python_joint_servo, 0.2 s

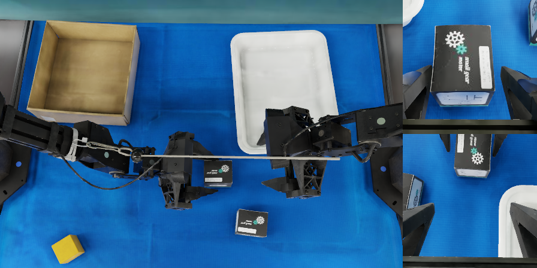R joints 0 -17 48 7 26 -10, -7 -126 130, -4 56 -83, 100 8 0, 70. L joints -3 23 38 -3 -30 1, -15 -29 35, 0 -85 -52, -100 0 1, 61. Camera -164 -16 801, 30 2 -95, 3 -100 -1
right.servo_j([-0.006, -0.301, 0.840, 0.120, 0.455, -0.179])
right.gripper.move(0.070)
left.servo_j([-0.045, 0.410, 0.663, -0.058, -0.526, 0.018])
left.gripper.move(0.061)

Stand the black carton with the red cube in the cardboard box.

right.servo_j([0.049, -0.419, 0.901, 0.098, 0.439, -0.129])
left.servo_j([-0.034, 0.351, 0.570, -0.103, -0.147, 0.070])
left.gripper.move(0.062)
